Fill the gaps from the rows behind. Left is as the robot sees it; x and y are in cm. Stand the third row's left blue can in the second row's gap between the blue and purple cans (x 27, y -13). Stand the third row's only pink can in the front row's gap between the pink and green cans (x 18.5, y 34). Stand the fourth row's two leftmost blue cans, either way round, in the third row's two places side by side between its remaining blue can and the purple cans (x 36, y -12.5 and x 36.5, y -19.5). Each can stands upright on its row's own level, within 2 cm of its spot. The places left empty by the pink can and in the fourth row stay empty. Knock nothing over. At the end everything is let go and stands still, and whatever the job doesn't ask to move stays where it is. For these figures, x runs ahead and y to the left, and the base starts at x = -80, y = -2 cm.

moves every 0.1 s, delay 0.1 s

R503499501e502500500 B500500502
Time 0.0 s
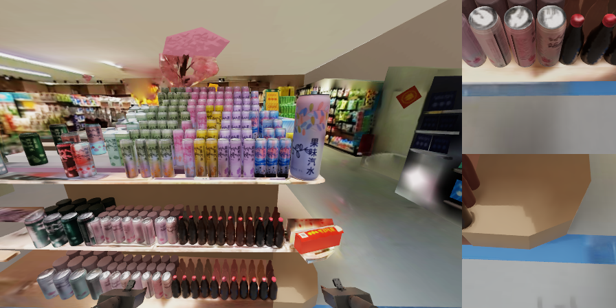C516 R616702382500567574600497502072e621656250 L388704382500569573600502498072e382656251 E500517

R511497505502501498500e507499502 L502496503
R522494509504503497500e513498503 L502496503
R533491512505504496500e519497504 L502497502
R543487515506505495500e525495506 L501498501
R553482519508506494500e531493507
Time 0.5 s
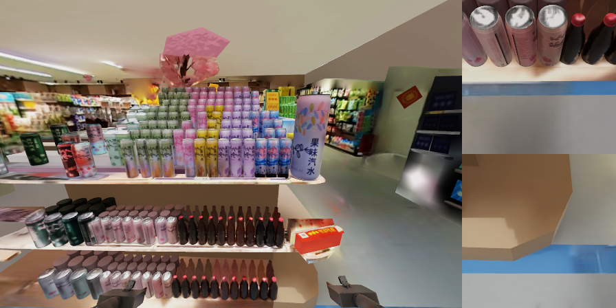C516 R627700385506563578600494497072e627655251 L388704382500569573600502498072e382656251 E500517

R560475522511506493500e535490508
R565467524512506493500e539487509
R569458525514505492500e543483511
R570447527516504491500e545479512
R569438528517503491500e547475514
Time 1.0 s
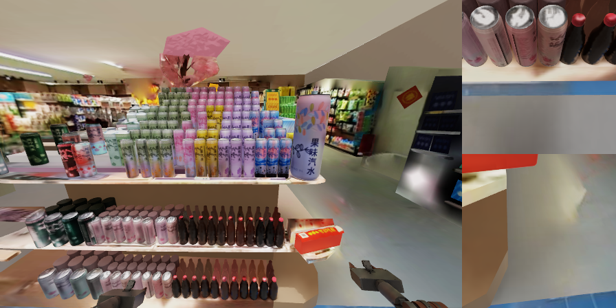C516 R661682398522541588597485482072e647648255 L388704382500569573600502498072e382656251 E500517

R565426529519500491500e549469516
R561415529520497491500e550463517
R552406528520495491500e548458518
R540399525520492491500e546453519
R528392523519488490500e544447520
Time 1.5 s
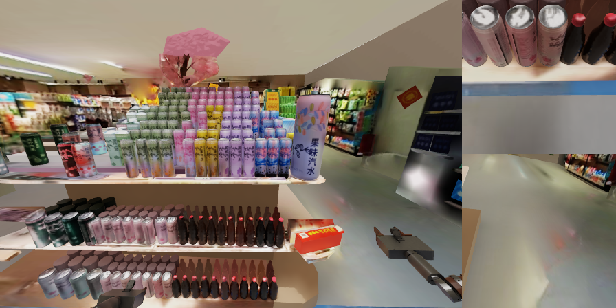C516 R693639412522502597596480479072e672630264 L388704382500569573600502498072e382656251 E500517

R514388521518484489500e541441522
R500389517516481489500e535438523
R487391513512479489500e529434523
R473393509509477489500e523430524
R460401504506476488500e516428524
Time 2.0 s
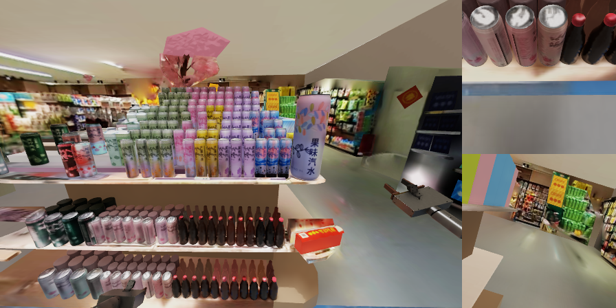C516 R694580421485472595594467505072e690598275 L388704382500569573600502498072e382656251 E500517

R450408499502474487500e510425524
R442418494498474487500e502425524
R435435491493475485500e494427524
R433433484492475485500e487425522
R431446481488477483500e480427522
